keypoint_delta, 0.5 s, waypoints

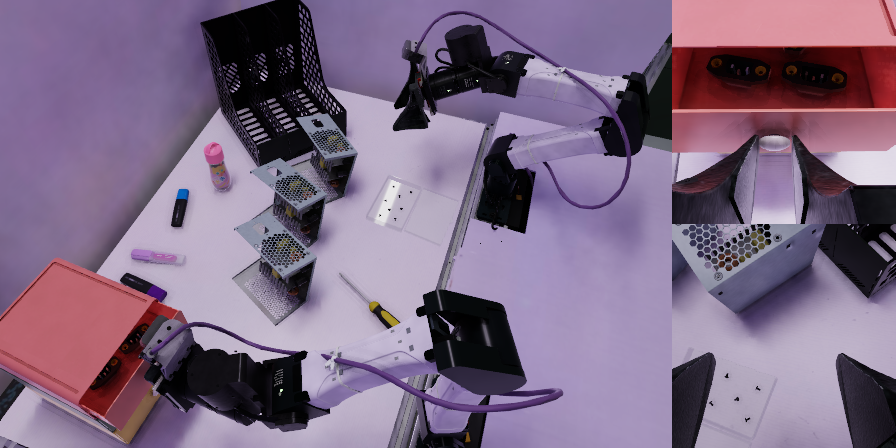R 135 753 881, -91 40 4, 11 13 99, 82. L -274 740 288, -89 19 41, 42 0 91, 21. Camera 942, 0 80 60, 100 0 0

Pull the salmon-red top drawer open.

R500500500 L575505471499503491515504530
